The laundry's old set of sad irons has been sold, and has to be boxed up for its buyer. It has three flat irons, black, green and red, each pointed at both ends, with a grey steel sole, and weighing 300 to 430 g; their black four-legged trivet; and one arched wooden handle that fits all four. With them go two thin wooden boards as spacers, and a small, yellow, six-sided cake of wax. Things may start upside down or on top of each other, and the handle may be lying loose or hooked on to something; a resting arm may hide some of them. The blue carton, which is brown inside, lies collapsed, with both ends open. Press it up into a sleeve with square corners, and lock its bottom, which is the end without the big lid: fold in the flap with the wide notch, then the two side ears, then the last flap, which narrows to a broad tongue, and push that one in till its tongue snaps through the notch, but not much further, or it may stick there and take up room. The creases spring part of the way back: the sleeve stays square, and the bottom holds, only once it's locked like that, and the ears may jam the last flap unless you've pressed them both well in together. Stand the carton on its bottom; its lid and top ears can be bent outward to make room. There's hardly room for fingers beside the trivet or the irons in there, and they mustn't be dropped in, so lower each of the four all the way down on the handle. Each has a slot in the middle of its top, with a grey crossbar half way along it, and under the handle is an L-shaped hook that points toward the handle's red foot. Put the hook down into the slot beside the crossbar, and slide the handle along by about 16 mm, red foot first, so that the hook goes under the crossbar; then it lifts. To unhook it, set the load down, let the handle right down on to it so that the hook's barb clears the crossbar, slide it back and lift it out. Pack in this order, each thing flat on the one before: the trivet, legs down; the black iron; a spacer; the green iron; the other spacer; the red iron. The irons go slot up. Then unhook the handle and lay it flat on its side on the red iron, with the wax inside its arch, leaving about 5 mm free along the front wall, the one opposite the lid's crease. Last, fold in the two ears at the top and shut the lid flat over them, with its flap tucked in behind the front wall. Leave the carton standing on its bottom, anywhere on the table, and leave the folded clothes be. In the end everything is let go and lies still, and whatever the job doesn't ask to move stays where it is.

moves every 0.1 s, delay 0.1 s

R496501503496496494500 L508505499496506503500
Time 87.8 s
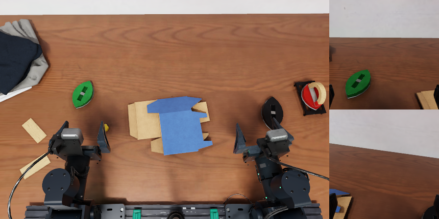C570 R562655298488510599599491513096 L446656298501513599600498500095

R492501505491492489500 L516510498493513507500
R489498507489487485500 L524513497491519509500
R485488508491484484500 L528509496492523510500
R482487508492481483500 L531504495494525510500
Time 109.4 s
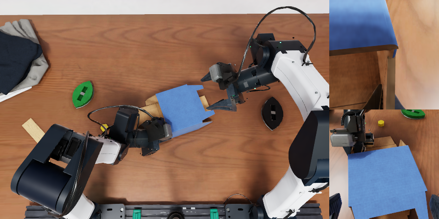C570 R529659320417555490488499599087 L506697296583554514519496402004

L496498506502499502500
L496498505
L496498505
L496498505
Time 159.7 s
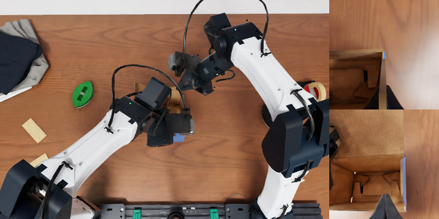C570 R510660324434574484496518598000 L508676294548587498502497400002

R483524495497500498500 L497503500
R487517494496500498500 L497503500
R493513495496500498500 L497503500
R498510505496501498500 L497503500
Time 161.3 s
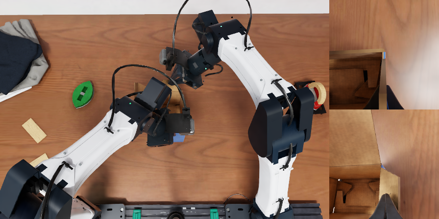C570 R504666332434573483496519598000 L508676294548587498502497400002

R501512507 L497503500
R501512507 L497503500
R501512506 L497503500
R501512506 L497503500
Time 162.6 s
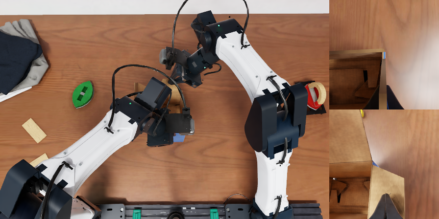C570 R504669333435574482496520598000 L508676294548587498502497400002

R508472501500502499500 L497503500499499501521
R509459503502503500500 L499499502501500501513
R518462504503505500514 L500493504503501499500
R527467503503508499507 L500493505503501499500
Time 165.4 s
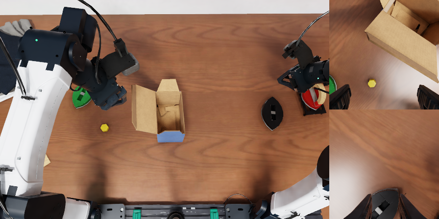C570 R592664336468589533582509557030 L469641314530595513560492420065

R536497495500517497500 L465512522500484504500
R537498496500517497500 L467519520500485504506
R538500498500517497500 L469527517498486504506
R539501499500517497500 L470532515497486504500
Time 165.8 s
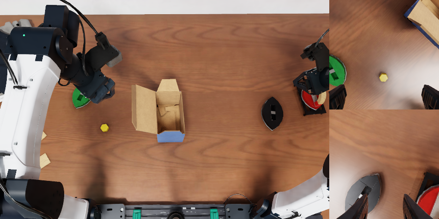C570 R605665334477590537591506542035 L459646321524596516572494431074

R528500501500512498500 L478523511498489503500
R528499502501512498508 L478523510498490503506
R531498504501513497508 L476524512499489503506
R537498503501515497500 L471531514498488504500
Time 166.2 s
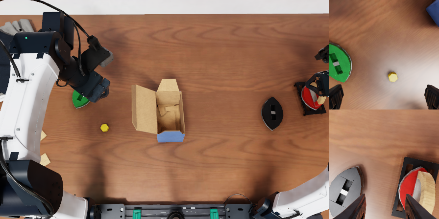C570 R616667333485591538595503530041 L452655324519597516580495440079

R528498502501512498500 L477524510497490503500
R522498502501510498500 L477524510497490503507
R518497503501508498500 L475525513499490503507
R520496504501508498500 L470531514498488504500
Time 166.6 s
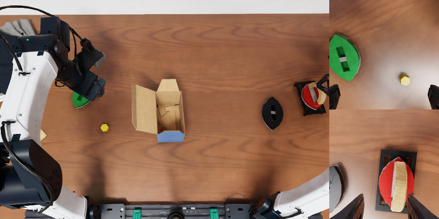C570 R626668333491592539598501519043 L445664328514598515585496448085

R516496503501507499500 L477524508497491503500
R509495502502505499500 L478523508497491503506
R502495503502503500500 L479520510499492503506
R500495503502502500500 L477522511499492503500
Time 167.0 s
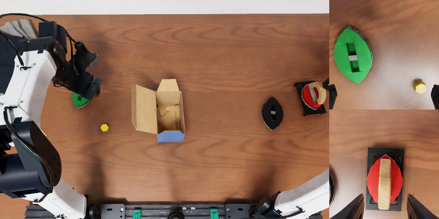C570 R630669333495592539599500514043 L438672331510599513590497456091

R499495503 L479520509499492503500
R499495503 L483516507499494502500
R499495503 L486512506499495502500
R499495502 L487510506500495502500
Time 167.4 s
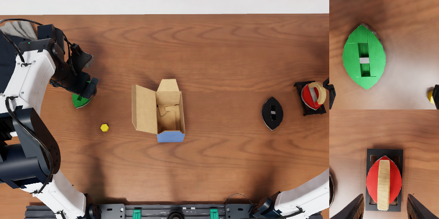C570 R631668333495592539599500513043 L433679333508599511593497462092

R499496501 L488507507501496502500
R499496501 L488506507501496502500
R499496501 L489506507501496502500
R499496500 L489506508501496502500
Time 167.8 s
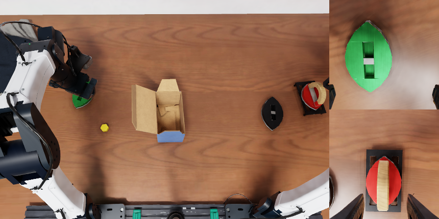C570 R631668334495592539599500512043 L431682334506599510594498465092

R499496500 L489504508502497502500
R499496500 L490502508502497501500
R500496500 L491499507502498501500
R500496500 L493498507502498501500
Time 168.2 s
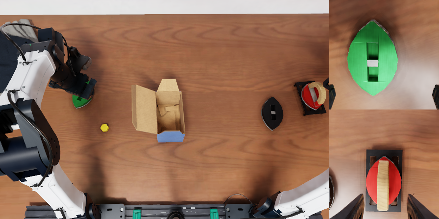C570 R631668334495592539599500512043 L430684334505599509594498467092

R499496500 L494497507503499501500
R499497500 L494496507503499501500
R500497500 L494496507503499501500
L495496506
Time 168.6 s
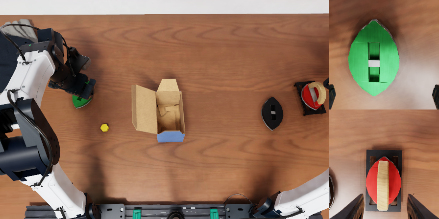C570 R631668334496592540599500512043 L429684335505599509594498467092

L496496506
L498497505
L499498503
hold
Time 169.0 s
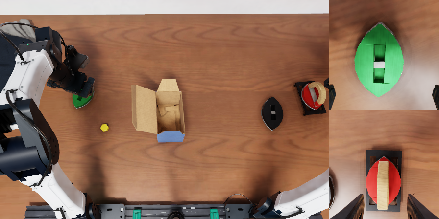C570 R631667334496592540599500512043 L428683336505599511595499468092

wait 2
R495509498499500501500
R491517495497500502500
R491525494497500502494
R490530494497500503494
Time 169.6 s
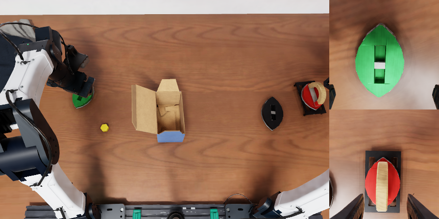C570 R631669334496591541599499512042 L428683336505599512595499468092

R491523495497500502500
R492520497497501502500
R495518500499501501500
R494521500
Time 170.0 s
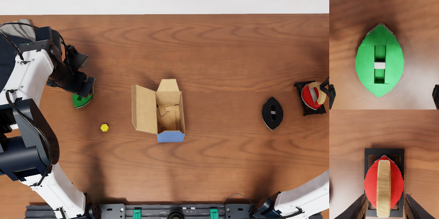C570 R631673334497591541599499512038 L428683336505599512595499468092

R493523497497501502500
R492521496496500503500
R492521496496500503500
R492523497496500503500
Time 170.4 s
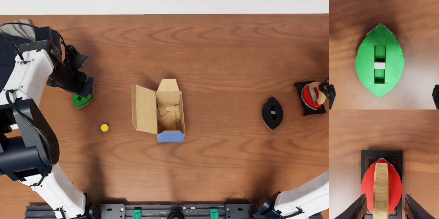C570 R631675334498591542599497511038 L428683336505599512595499468092

R492525497496500503500
R493523497496500503500
R494522498496500503500
R493521498496500503500
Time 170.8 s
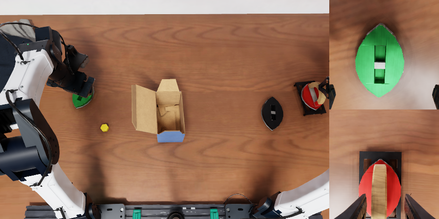C570 R631676335498590543599496511038 L428683336505599512595499468092

R493521497496500503500
R492522496495500503500
R491522496495500504500
R492522496495500504500
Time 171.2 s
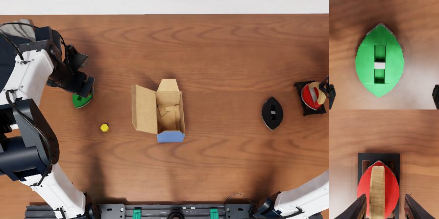C570 R632676335499590544599496511038 L428683336505599512595499468092

R492522496495500504500
R493520496495500503500
R495515497496501502500
R498508498
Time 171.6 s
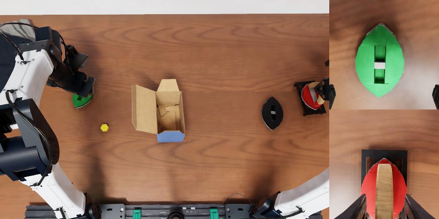C570 R630680334496591541599499512038 L428683336505599512595499468092

R501502500
R502501499
R502501499
R502501499
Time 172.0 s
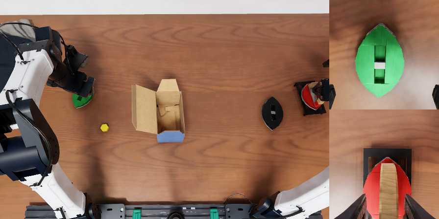C570 R629681334496591540599500511038 L428683336505599512595499468092

hold
hold
R501500500500500500487
R500500500500500500487
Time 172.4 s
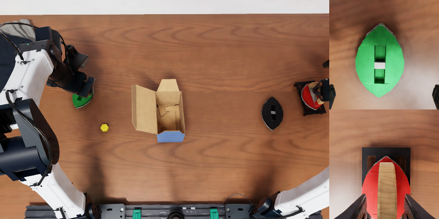C570 R630681334496592540599499511034 L428683336505599512595499468092

R500500500500500500494
hold
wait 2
R500499500501500500492
R500499500501500500492
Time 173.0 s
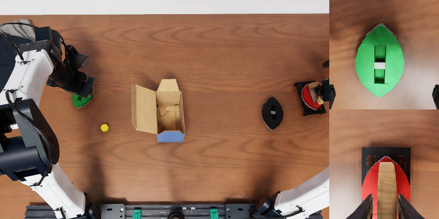C570 R630681334497592540599499511023 L428683336505599512595499468092

hold
hold
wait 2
R500498500500500500494
R500498501500500500494
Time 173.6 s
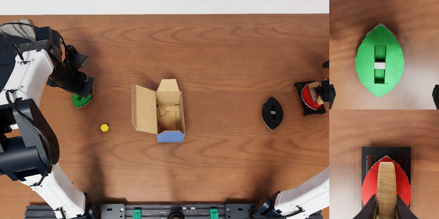C570 R629682334497592540599499511017 L428683336505599512595499468092

R500498501
R500498501
R500498501
R500498501500500500485
R500498501
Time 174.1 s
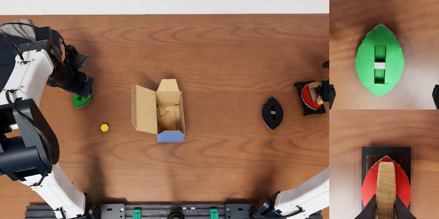C570 R629682334497592540599499511016 L428683336505599512595499468092

R501498501
R501498501
R501498501
R501498501
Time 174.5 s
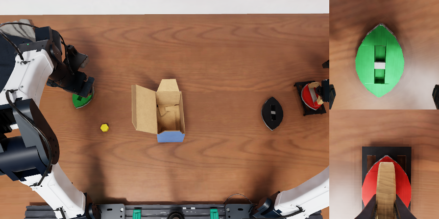C570 R629682334496592540599499511016 L428683336505599512595499468092

R501498501
R501498501
R501498502
R501498501
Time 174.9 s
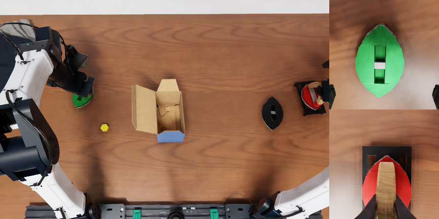C570 R629681334496592540599500511016 L428683336505599512595499468092

R501499501
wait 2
R500501501
R500503500
R500505500500499501490
R500506499
R499508499499500502490
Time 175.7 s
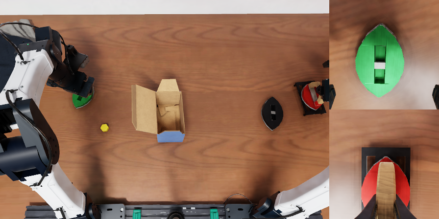C570 R630681334497592540599499511016 L428683336505599512595499468092

R499510499
R499509499
R500500500500500500490
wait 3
L500510496498500500500
L499521493496501499500
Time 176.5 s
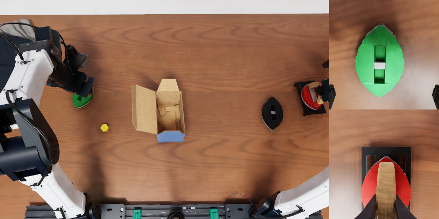C570 R630682334496592540599499511016 L428683336505599512595500468092

L499530492495502499500
L499534489495503499500
L499529488495503499500
L499523490496503499500
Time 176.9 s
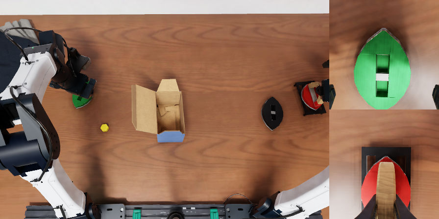C570 R630682334496592540599499511016 L428690337505599512594500467092

L499520493498503499500
L500519493498502499500
L501519490497502499500
L501518489496501499500
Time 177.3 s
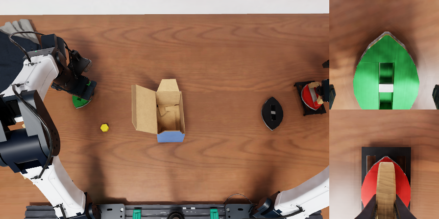C570 R630682334496592540599499511016 L427694338504599513594501466092

L502518489496501499500
L502517489496501499500
L501514491497501499500
L501511493498501499500
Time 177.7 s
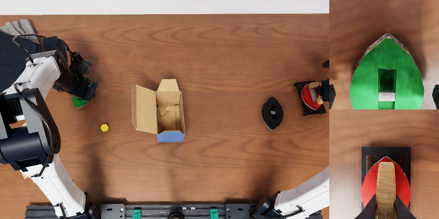C570 R630682334496592540599499511016 L427696339504599513594501465092

L501509493
L501509491497501499500
L501509490497501499500
L501509490497501499500
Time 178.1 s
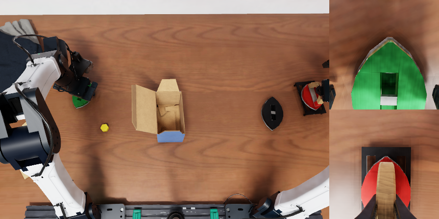C570 R630682334496592540599499511016 L427697339504599514594501465092

L502509490497501499500
L502509490497501499500
L501507492
L500504495
L500502497
